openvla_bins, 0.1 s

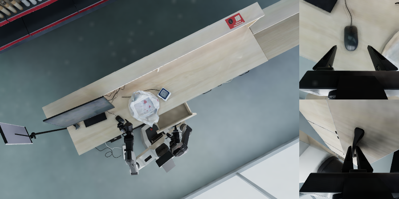R 278 291 1614, -2 -82 58, -21 -56 -80, 10. L -263 235 1466, -52 -39 76, 66 -74 7, 83. Camera 1548, 0 -9 -100

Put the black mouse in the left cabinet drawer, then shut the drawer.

129 130 128 128 128 128 0 128 128 128 128 128 128 197
